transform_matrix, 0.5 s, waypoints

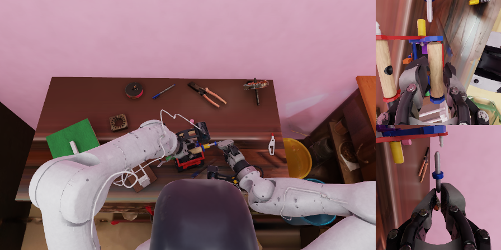R 456 -137 192, 86 44 -27, 27 5 96, 5. L 422 -15 193, 16 -48 -86, -96 -28 -2, 21. Camera 78 14 1111, 45 -2 -90, -1 -100 1
right matrix: -0.437 0.274 0.857 0.456 0.896 0.053 0.440 -0.137 0.075 0.960 -0.269 0.192; gripper: 0.005
left matrix: 0.227 -0.960 0.161 0.422 -0.831 -0.278 -0.483 -0.015 0.508 -0.024 -0.861 0.193; gripper: 0.021

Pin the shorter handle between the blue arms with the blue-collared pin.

right matrix: -0.453 0.272 0.849 0.448 0.890 0.083 0.448 -0.121 0.052 0.959 -0.280 0.192; gripper: 0.000
left matrix: 0.229 -0.960 0.160 0.422 -0.830 -0.279 -0.483 -0.014 0.508 -0.022 -0.861 0.192; gripper: 0.000
